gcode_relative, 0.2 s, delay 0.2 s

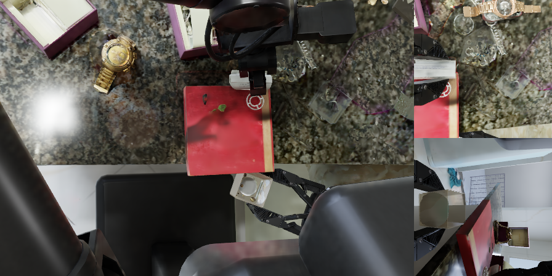R 105 -65 -37, 37 90 -22, 93 -38 0, 57. L 310 -44 42, -11 -34 -93, -99 -2 12, 32. Camera 150 194 693, 8 -22 -97, -2 -98 22

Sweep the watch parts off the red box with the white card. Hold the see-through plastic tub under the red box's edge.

T1 G91 G1 X0.7 Y-0.2 Z0.0 A0.0 B0.0 C0.0 S15.3
T2 G91 G1 X-12.2 Y-0.6 Z-0.1 A0.0 B0.0 C0.0 S0.0
